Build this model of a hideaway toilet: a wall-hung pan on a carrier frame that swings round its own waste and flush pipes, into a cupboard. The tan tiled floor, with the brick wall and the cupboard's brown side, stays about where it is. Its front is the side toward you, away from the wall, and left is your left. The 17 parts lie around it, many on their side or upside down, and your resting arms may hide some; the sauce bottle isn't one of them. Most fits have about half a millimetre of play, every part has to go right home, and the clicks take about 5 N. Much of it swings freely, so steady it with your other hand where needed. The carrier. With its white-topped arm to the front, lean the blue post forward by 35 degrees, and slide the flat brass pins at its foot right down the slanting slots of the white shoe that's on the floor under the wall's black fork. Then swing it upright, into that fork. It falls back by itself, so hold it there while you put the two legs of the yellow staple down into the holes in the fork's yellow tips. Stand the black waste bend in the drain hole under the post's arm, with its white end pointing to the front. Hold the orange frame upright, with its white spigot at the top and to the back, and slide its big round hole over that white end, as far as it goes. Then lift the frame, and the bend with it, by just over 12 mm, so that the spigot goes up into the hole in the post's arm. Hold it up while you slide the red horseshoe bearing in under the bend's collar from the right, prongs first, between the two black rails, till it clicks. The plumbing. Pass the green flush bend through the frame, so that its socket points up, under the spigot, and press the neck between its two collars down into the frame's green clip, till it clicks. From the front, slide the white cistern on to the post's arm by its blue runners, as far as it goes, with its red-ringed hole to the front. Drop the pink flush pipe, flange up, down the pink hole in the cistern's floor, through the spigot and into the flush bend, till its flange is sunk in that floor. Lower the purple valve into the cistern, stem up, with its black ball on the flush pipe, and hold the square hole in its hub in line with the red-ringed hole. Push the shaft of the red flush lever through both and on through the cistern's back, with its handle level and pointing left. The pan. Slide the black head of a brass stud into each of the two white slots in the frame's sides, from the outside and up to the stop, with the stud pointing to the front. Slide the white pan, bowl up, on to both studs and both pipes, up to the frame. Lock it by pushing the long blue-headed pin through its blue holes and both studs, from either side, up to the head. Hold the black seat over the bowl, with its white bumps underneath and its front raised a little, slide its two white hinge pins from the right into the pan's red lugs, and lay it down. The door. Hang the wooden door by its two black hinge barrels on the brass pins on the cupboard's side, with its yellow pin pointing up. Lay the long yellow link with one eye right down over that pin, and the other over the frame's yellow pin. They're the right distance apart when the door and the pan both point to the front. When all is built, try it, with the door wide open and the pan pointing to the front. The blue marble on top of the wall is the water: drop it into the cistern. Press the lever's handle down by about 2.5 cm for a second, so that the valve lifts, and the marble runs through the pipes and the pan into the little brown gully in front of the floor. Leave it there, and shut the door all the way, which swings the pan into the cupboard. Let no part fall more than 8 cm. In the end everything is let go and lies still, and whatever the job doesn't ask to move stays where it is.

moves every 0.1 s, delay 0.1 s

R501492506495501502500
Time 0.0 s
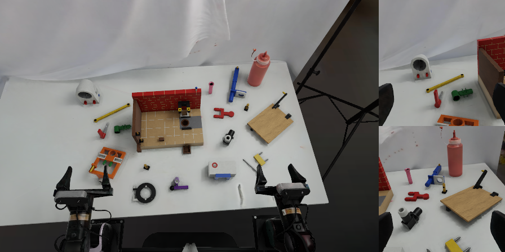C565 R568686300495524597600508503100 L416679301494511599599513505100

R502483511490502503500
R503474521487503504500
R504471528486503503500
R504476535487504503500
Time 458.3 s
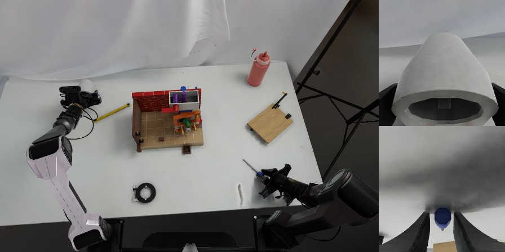C565 R568731305456575549425500433019 L382720398494549587600500507080

R501501499500500499487 L500500499500501500460
R501501500500500499487 L500500499500500500460
R501501500500500499487 L500500499500500500460
L500501499
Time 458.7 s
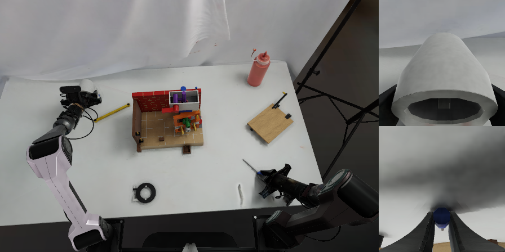C565 R568731305456575550426500433014 L382720399494549587600500506077

hold
hold
hold
R501492500 L500492500
R500484500 L500484500
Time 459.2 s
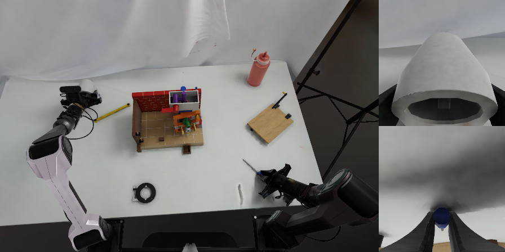C565 R568731305456575550425501433014 L382720399494549587600500507077

R499477500 L500477500
R497474500 L499471500
R498480502 L499474501
R498486504502498502490 L498480502
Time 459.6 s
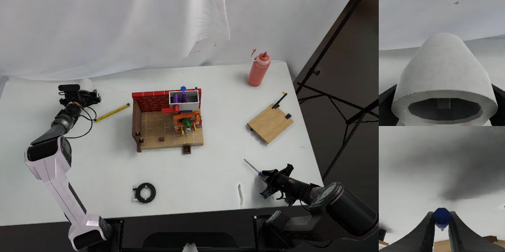C565 R568726303458577548424500434014 L382717398495551586600500506077

R498491504503498502490 L498485503
R499492505503499501490 L498488503
R499493505503499501490 L498487503
R500493505 L498487503
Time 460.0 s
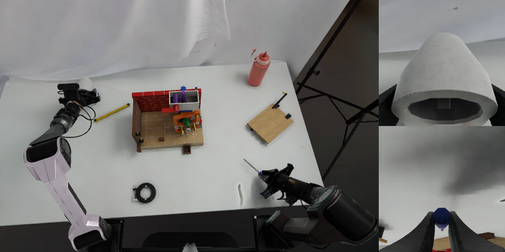C565 R568725303457576548425499434014 L382716398495551586600500506077

R500495504 L498488503
R500496502 L499491502
L500496501
hold
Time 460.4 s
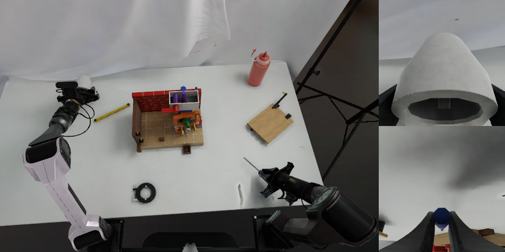C565 R568724304456575549426500433014 L382713398494550587600500506077

hold
hold
R499495510503496499490 L508497495497502507490
R498489520506492499490 L516494491494504513490
R494483530510488499490 L522493486491506518490
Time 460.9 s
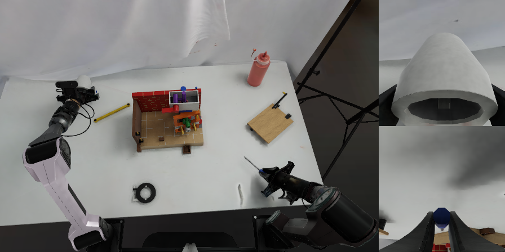C565 R568722306455574550427502432014 L382711398493550586600504506077

R490480535511486500490 L524495483490506518490
R490486527508489501490 L517499485492505514490
R486485526509488501490 L515501484492505514490
R483484528510487501490 L515501481491505515490
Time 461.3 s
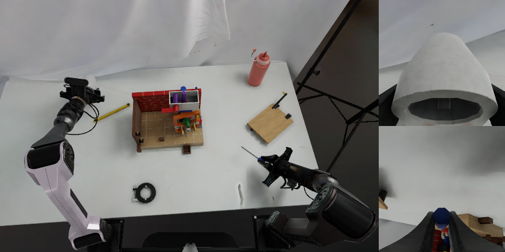C565 R566716316449569552437511423014 L389707394489556582598522498077

R484485525509488501490 L514502483491505513490
R482483526509488502490 L515501481491505513490
R478482527509487502490 L515501479490506513490
R479484524508488502490 L513502480491506513490
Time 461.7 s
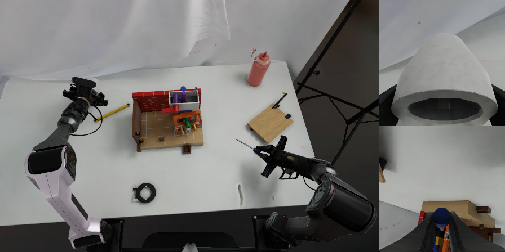C565 R560710325441562551450520416014 L394705389484561578592537490077

R477482523509488502490 L515501479491507514490
R474481523510487503490 L516500478490507513490
R475482520509488503490 L514501479491506512490
R473481519509488503490 L519498479492508512490
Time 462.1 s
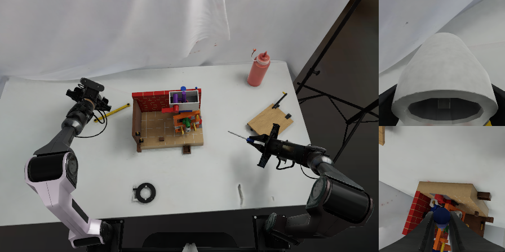C565 R554704332433557549460527413014 L398703384481564574586548481077

R470480519510488503490 L523496479492509512490
R472482517509488503490 L523495482493510512490
R470480516509488503490 L524494481494511512490
R467479515509487503490 L525494479494511512490
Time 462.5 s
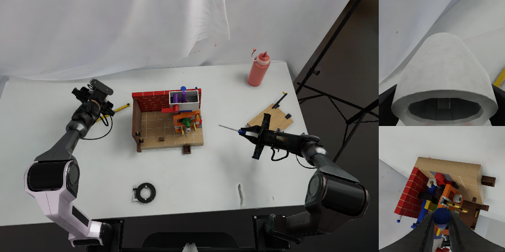C565 R545697337426550545471536411014 L406699379480566572576557469077

R469481513509488504490 L523496480494510511490
R467480511509488504490 L524495478494512513490
R465479510509488504490 L526493474493513514490
R473484508507491504490 L520497479494510511490
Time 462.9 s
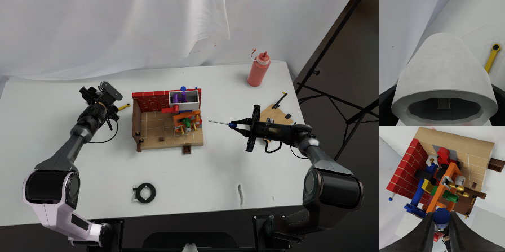C565 R534689342418542537483545412015 L415693372481567572562565456077

R476486506506492504490 L520496476494511512490
R476487505506492503490 L522496472494512514490
R482491504505494502490 L516499477494510511490
R489496502503496502490 L517498476494511512490
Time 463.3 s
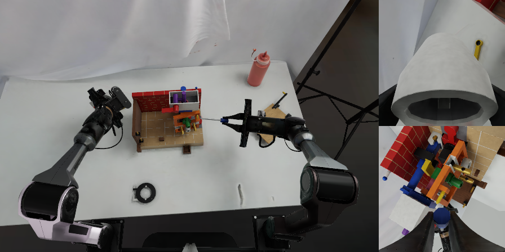C565 R528685343414538533489549414015 L422690367482567572549570447077

R495500502 L518496472494513514490
R497501502 L523495465493515516490
R497501502 L524494464493517516490
R497501502 L527495466494518514490
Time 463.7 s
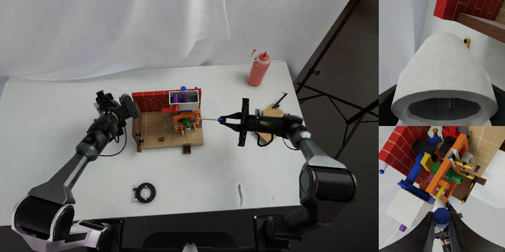C565 R527684343413537532490550414015 L429685359483568572529573438077

R498501502 L530496469495518512490
L524500477495514509490
L524500477495514509490
L526500474495516509490
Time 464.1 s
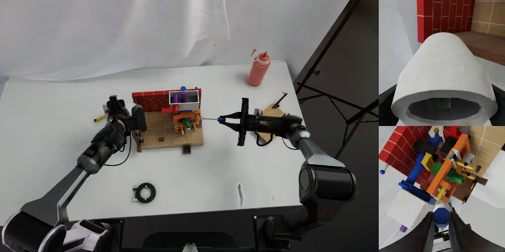C565 R526685343412536532490551414015 L439681350489568572509573432077

L521501477496513507490
L521501475496515508490
L523501472496517509490
L518502476496514507490
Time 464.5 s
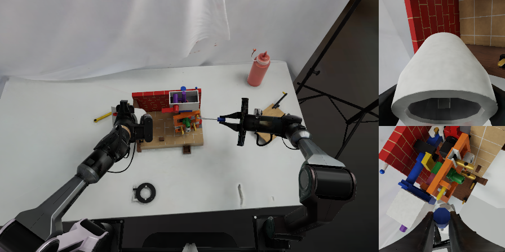C565 R526685343412536532490551414015 L448678343496569572493572431077

L520503477496515508490
L523504475496516510490
L529505476495519513490
L532506480494519515490
